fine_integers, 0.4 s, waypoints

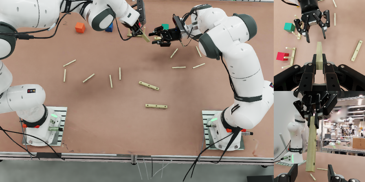R 446 -90 212, -33 94 13, 94 33 0, 56. L 414 -18 305, 17 -45 -88, -98 -11 -13, 14. Camera -315 0 1169, 40 -1 -91, 2 -100 2
44649,-8951,21156,-8804,-12423,-9996,5599,41438,-1825,30455,20928,-19324,6484,1427

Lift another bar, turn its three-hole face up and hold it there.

44664,-8887,21082,-8815,-12424,-10001,5645,42270,-2407,30561,11885,-27571,7959,67
